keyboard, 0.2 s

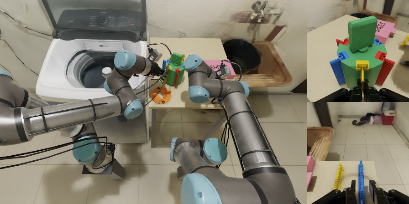R 389 661 465, 73 68 -1, -1 0 -100, 30. L 71 629 567, 57 70 42, 59 0 -81, 6. Camera 1611, 1 85 52, 100 -2 0

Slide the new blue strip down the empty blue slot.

R> d11 f11 x1 L> x6
